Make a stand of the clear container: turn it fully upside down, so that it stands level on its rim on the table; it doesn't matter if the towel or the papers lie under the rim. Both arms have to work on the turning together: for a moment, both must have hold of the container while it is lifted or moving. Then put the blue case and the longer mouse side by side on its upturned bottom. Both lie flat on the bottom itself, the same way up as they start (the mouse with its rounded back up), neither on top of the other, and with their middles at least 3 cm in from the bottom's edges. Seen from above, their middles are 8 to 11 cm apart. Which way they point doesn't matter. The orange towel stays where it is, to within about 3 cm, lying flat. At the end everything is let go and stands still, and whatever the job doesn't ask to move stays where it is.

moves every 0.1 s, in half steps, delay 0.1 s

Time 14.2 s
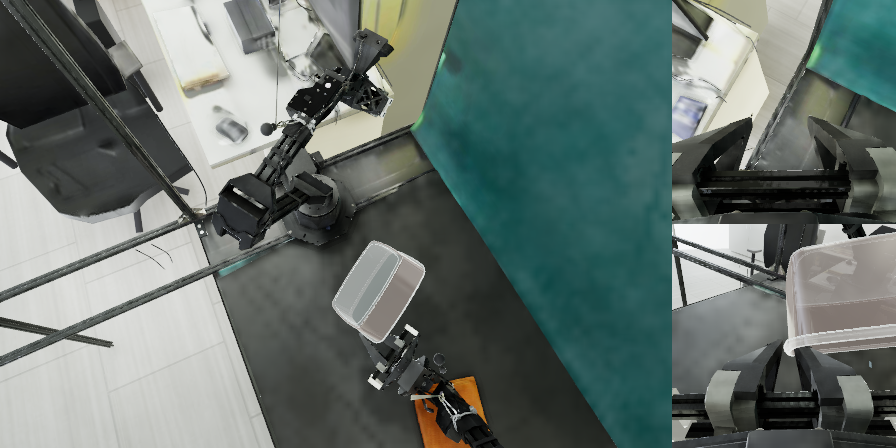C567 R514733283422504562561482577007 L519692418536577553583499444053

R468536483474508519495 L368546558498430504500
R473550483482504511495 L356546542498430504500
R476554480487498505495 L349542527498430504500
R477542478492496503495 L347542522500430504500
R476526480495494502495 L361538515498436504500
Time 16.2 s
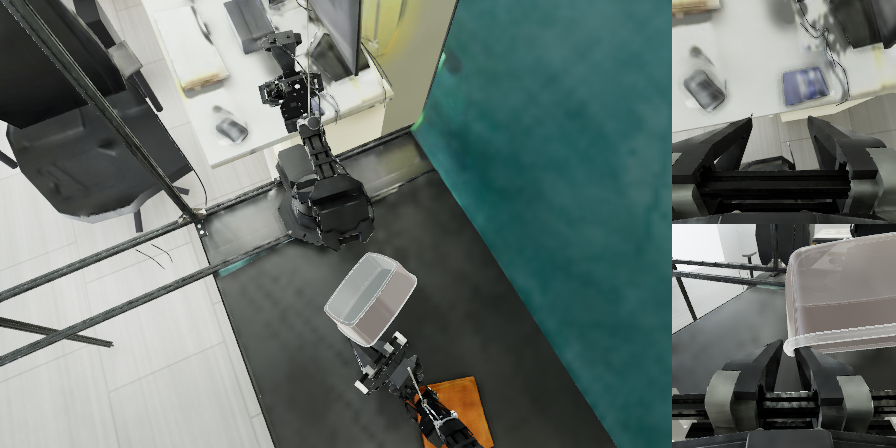C567 R509739281425505566566501575007 L470703431482576562596501527053

hold
R500506500500500500523 L503520512495498497500
R500512500500500500523 L506538525489494495500
R513502491495502496517 L516568542480492491500
R524490480493502490500 L522586554474492490500
R534492474489500486500 L523594561471492491500
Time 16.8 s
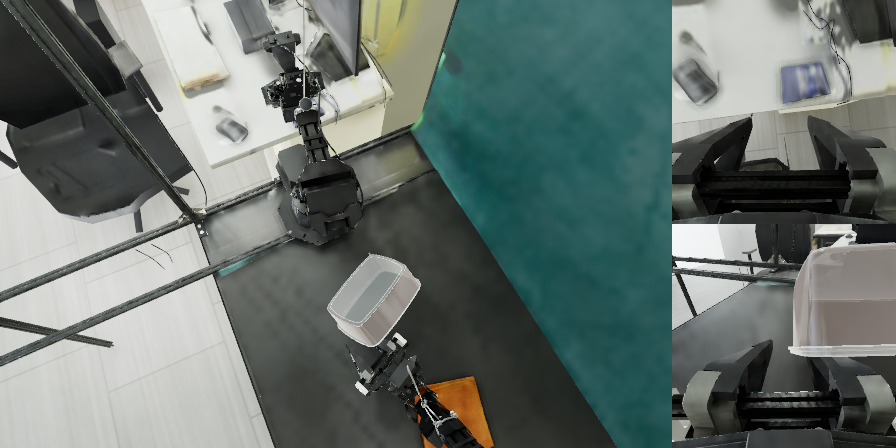C567 R509741280425508566566501575028 L471712436483582554595499532053

R538492474489500486500 L521590565473490492500
R538506474488502483500 L519584568476490491500
R535512472486502483500 L520582571477490492500
R532518473485500480500 L518572566479490493500
R530522474483500479500 L516560560483492494500
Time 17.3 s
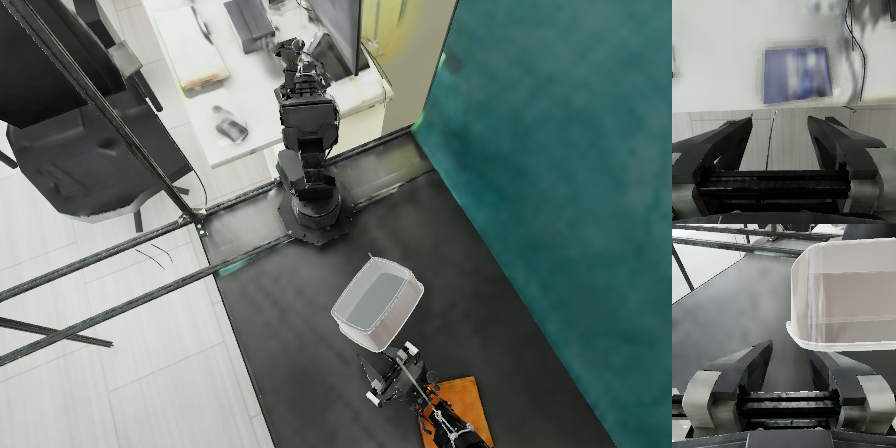C567 R516745274427524564566501575028 L475735448486594531591500541053

R531526475480500476500 L512540545489494495500
R531526477480500476500 L510524535494496495500
R530524478479500475500 L507506523
R530524478479502473500 L506492516
R533516476482502476500 L504484511
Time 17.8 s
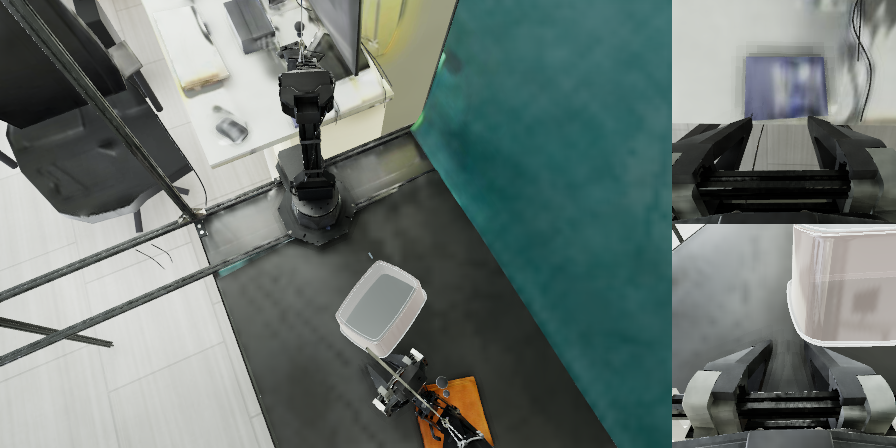C567 R522752269433546558566502575028 L477745454488597521590501544053

R535508472487500481500 L504482511
R539500467493500490500 L504484511
R543494469 L502484510
R529492480 L502486505
R516490490 L502486505
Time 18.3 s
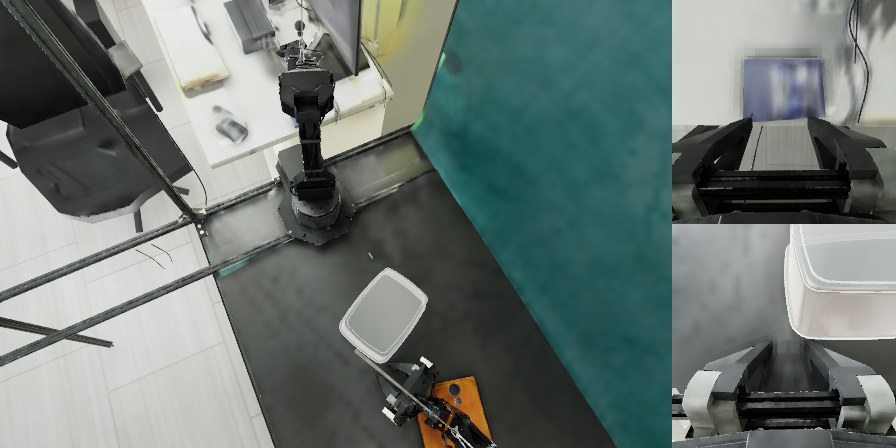C567 R529755263438557554566501575028 L477745455488597521590501544053

R505494494 L500490504
R502492496 L501496503
R502494496
R502494496
R501494498
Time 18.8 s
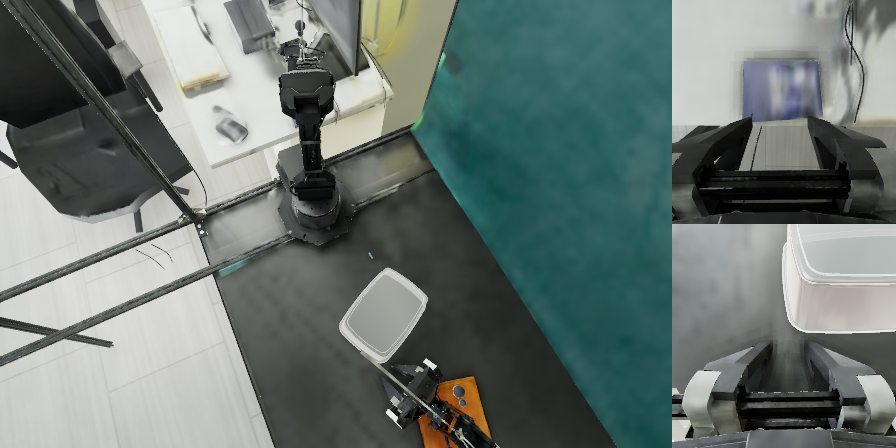C567 R530754262438557554566501575028 L477743456488597522590500544053

R500496500
hold
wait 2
R507478494 L491506516495500497500
R514460489 L483512532487500494500
R526426477502504501500 L473524545478500490500
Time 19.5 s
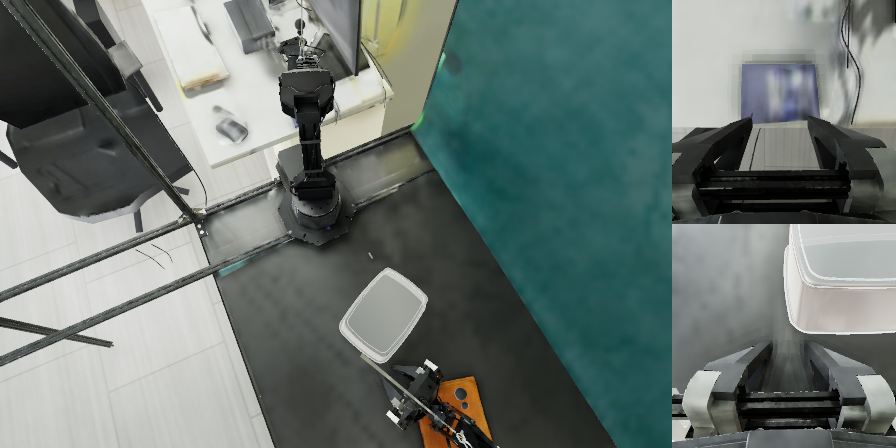C567 R530752261438556554566501575028 L477743458489597522590500544053

R538406471504506502500 L462530553475500488500
R548396463508514506500 L459536556473500487500
R555398457514522508500 L461536557473500487500
R558404450517530512500 L469550543478498490500
R560406451517534515500 L478564529485500493500
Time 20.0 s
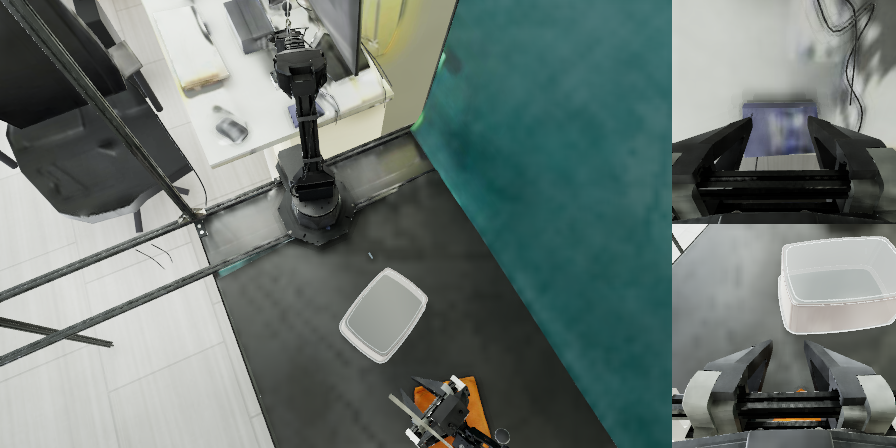C567 R540727253442548566575498567028 L470750471498600503590500543053

R562406451517536516500 L488562512491500496500
R562408451517536516500 L492552503
R557422458515534516500 L495530497
R550434463513530515500 L496514494
R537456473507522510500 L499506488
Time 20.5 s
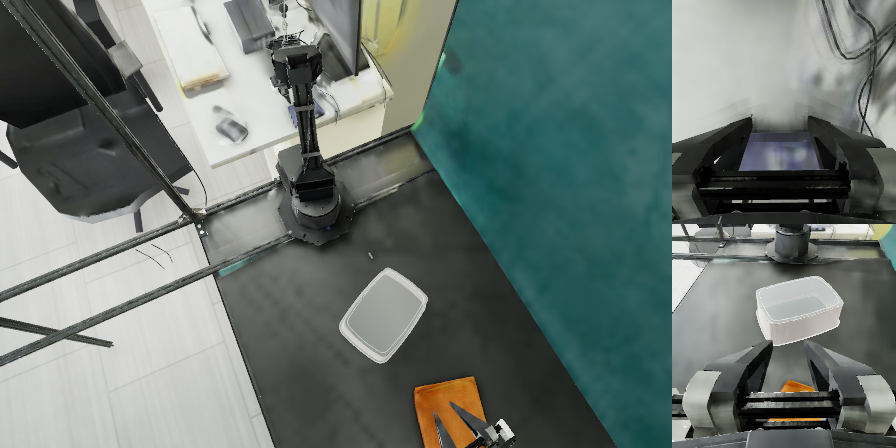C567 R552707243455531584588498548028 L469759473500600500590500543053

R524472482504514506500 L499506482
R510492493498506504500 L503506475
R502504501 L503504469498496499500
R498510504 L502498466500484500500
R499512506 L501496465500472500500
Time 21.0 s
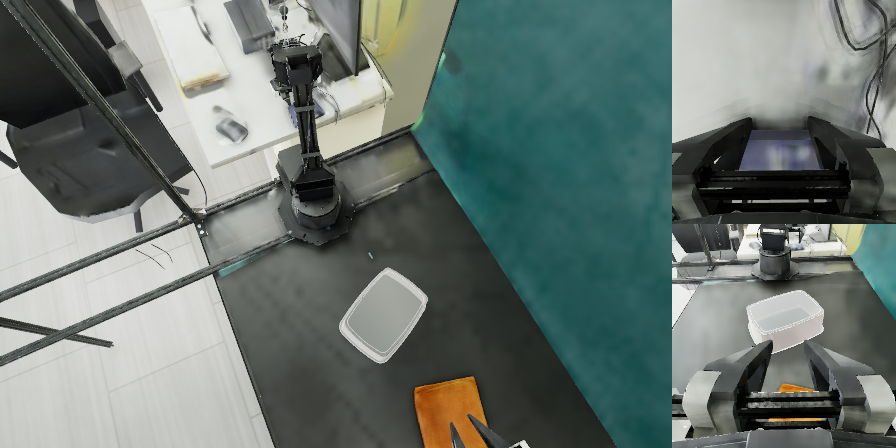C567 R556700239461525589592500540028 L470760470500600500589500545053

R497512505 L500496462500466500500
R499512506 L501500459498464499500
R499512506 L501500459498464499500
R500506504 L505502456498464499500
L507502457498462499500
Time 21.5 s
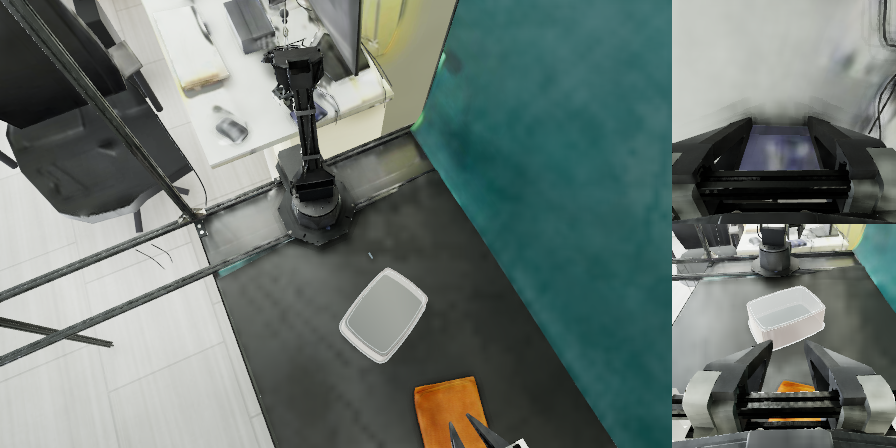C567 R556702239461527588592501540028 L470759464499600501573500568053

L509506456496462498500
R501496503 L509506460496470498500
R499496502 L509506467496478498500
R499496502 L507506475496488498500
L505504480496494498500
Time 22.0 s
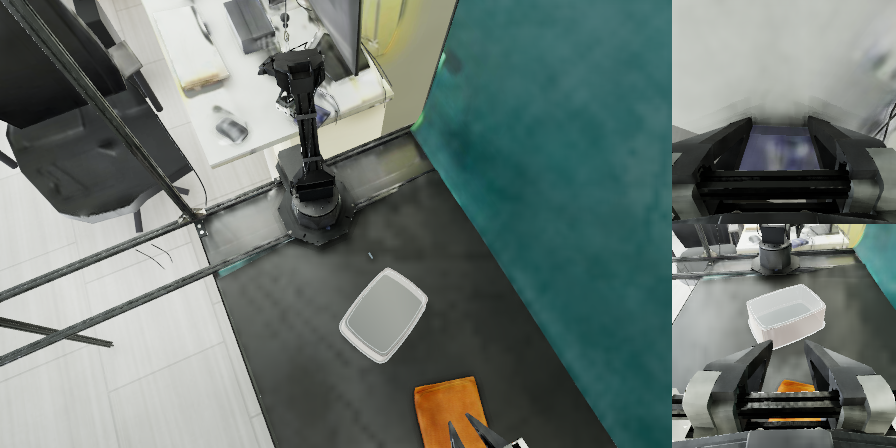C567 R556702239461527588592501540028 L471759460499600501557500582053

L504506482
L504506482
L503504484
L503506484
L504506486
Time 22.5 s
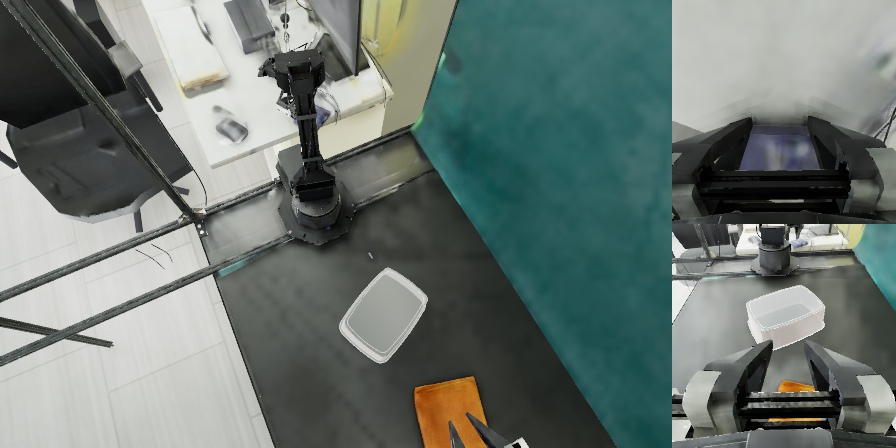C567 R556702240461527588592501540028 L472759459499600501557500582053

L502502492
hold
hold
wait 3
L490492507
L483484512
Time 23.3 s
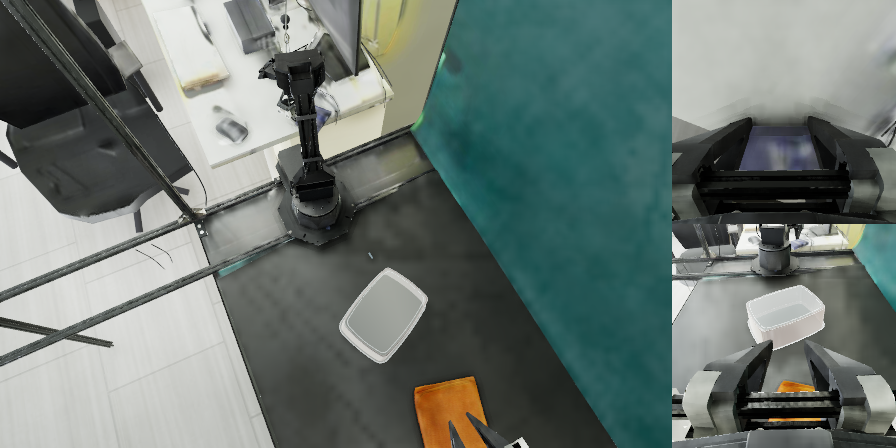C567 R556702240461527588592501540028 L472760457500600499556501583053

L485460513498508508500
L486440516498516514500
L499432506493532530500
L512432497490546542500
L527452488487554551500
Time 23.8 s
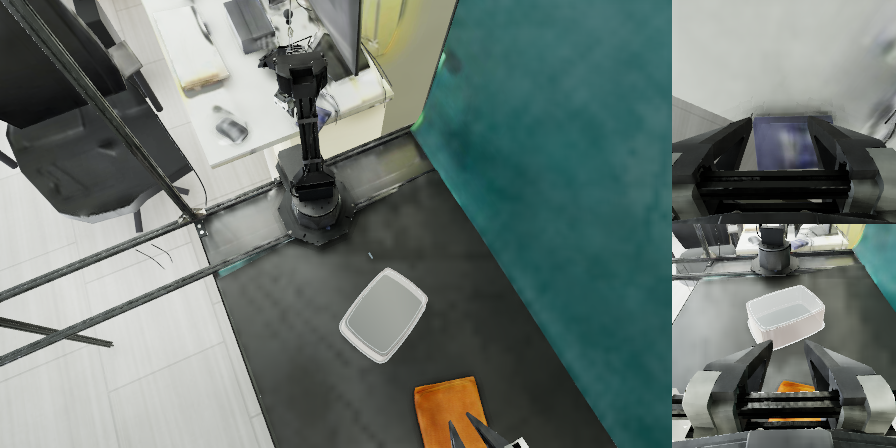C567 R556702240461527588592501540028 L471751456485599493567515573053

L530468483487558553500
L531484475484558554500
L530486472482558553500
L530488472481558555500
L532488473483556556500
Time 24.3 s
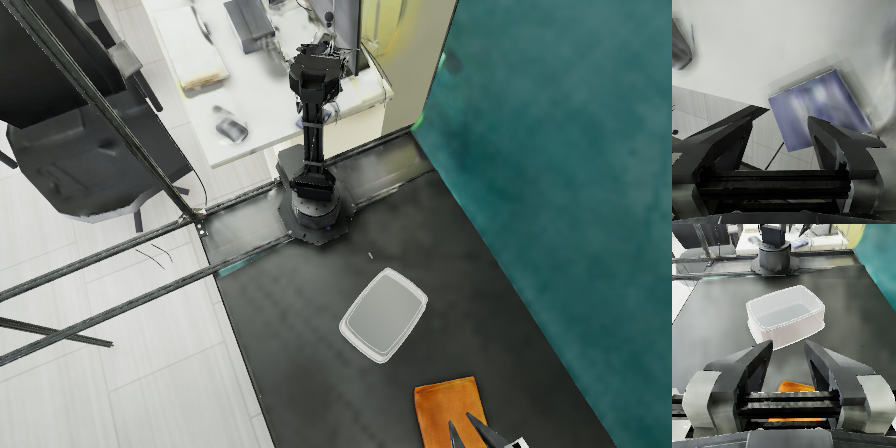C567 R556702240461527588592501540028 L478746450450587496578547540053

L533490471483556556500
L533494471481556555500
L530504474481556555500
L526516477480556557500
L513528486484544545500
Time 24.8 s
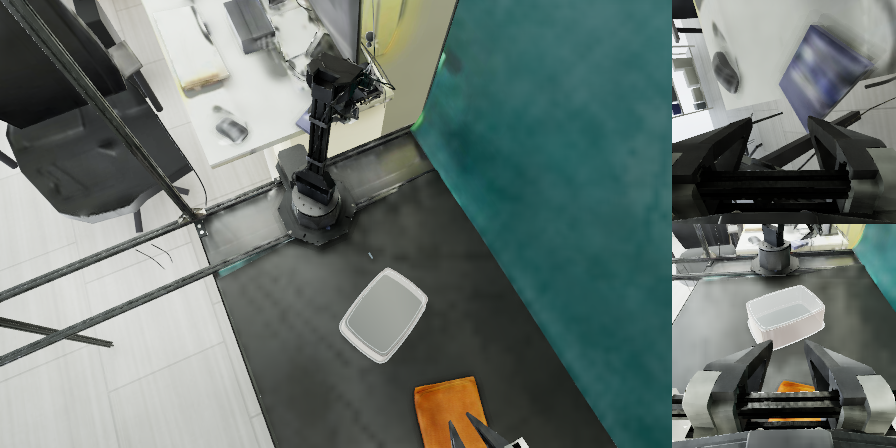C567 R556702240461527588592501540028 L486745443420558516558581497053

L503534497489534534500
L495526502493518519500
L496514500498508510500
L498506499499502506500
L498506499
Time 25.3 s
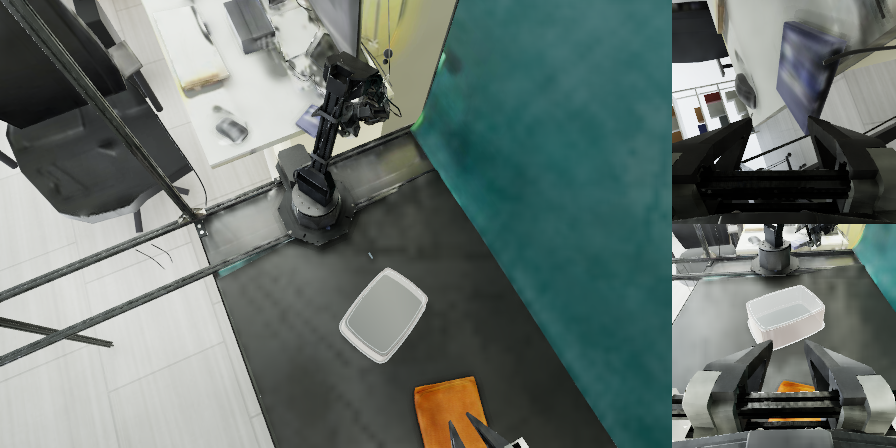C567 R556702240461527588592501540028 L486749443416548525546588486053

L498504499
L498504499
hold
hold
hold
